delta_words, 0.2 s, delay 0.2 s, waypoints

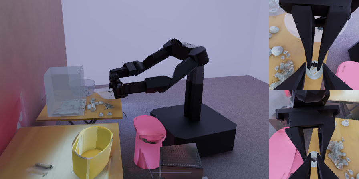R -132 687 1796, 21 49 -85, -97 -1 -24, 10. L -128 707 1785, -30 60 74, 93 1 37, 32. Camera 772, 0 34 94, 100 0 0

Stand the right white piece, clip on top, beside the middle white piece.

R right 3 down 12 tipright 1 close 6 L right 0 tipaway 0 close 6
